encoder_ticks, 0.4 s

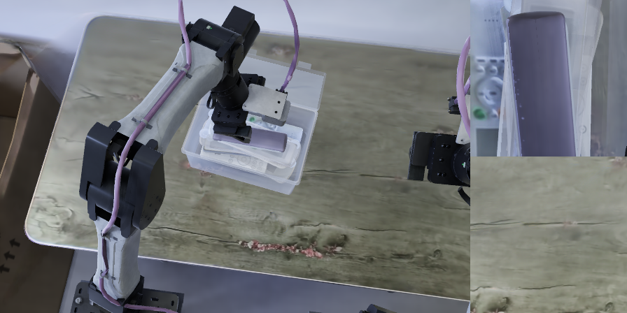R joints -12 74 90 -79 -6 -12, 273 -270 312, 46 0 -89, 2 -100 1, 90. L joints -20 118 106 -74 20 78, 364 35 159, -7 -35 -93, -99 15 1, 71. Camera -13 15 949, 36 5 -93, 13 -99 0
1910,2886,3066,1152,1985,1914,90,1818,3386,3250,1201,2281,2935,71

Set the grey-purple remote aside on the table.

1910,2886,3066,1152,1985,1914,90,1799,3394,3133,1340,2241,2866,70
